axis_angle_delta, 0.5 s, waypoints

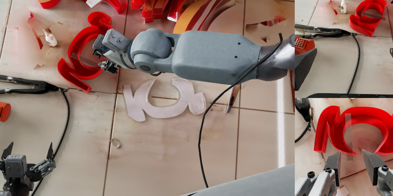R 507 104 139, 33 41 -85, 78 -63 0, 33. L 300 335 230, 78 -22 -58, -27 -96 -1, 101. Camera 126 68 1202, 21 -6 -98, -26 -96 0

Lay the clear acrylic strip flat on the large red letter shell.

done
